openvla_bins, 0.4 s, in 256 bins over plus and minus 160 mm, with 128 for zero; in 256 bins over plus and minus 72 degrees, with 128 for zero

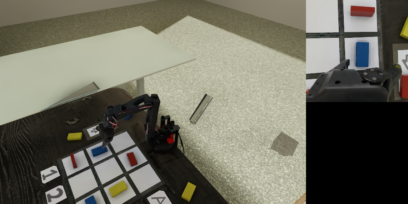R -202 161 797, -34 78 53, -49 -62 61, 74. Camera 703, 0 -77 -64

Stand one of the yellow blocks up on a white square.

135 153 104 126 133 117 144
